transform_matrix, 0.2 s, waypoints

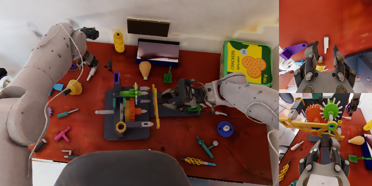R 422 -114 130, -3 94 -34, 100 3 -1, 25. L 613 183 56, 19 -8 -98, -33 -94 1, 44. Camera 167 -24 852, 37 0 -93, 0 -100 0
right matrix: -0.006 0.999 -0.033 0.422 0.343 0.033 0.939 -0.114 0.939 -0.006 -0.343 0.130; gripper: 0.025
left matrix: 0.924 -0.332 0.190 0.613 -0.322 -0.943 -0.080 0.183 0.206 0.013 -0.979 0.056; gripper: 0.044

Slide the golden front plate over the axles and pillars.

right matrix: -0.009 0.999 -0.035 0.422 0.341 0.036 0.939 -0.111 0.940 -0.004 -0.341 0.129; gripper: 0.000
left matrix: 0.925 -0.333 0.183 0.614 -0.325 -0.943 -0.069 0.183 0.195 0.004 -0.981 0.057; gripper: 0.043
